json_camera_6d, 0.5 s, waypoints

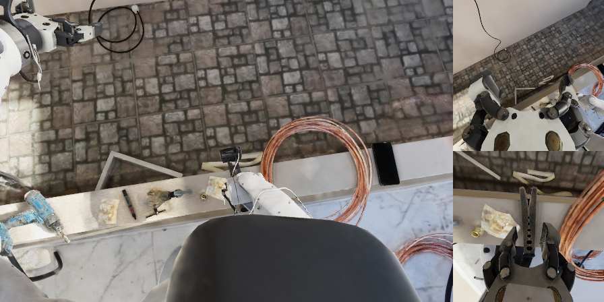R 44 105 1164, -5 -1 100, 97 -22 5, 49. L -297 -254 624, 25 -60 76, 95 31 -6, 120. Camera 1194, 0 -24 -97
{"right": {"position": [0.044, 0.105, 1.164], "rotation": [-0.221, -0.975, -0.020, 0.974, -0.222, 0.050], "gripper": 0.049}, "left": {"position": [-0.297, -0.254, 0.624], "rotation": [0.201, -0.737, -0.645, 0.947, 0.314, -0.064], "gripper": 0.120}}

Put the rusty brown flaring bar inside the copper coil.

{"right": {"position": [0.043, 0.105, 1.191], "rotation": [-0.219, -0.976, -0.018, 0.974, -0.220, 0.051], "gripper": 0.049}, "left": {"position": [-0.297, -0.254, 0.624], "rotation": [0.201, -0.737, -0.645, 0.947, 0.314, -0.064], "gripper": 0.120}}
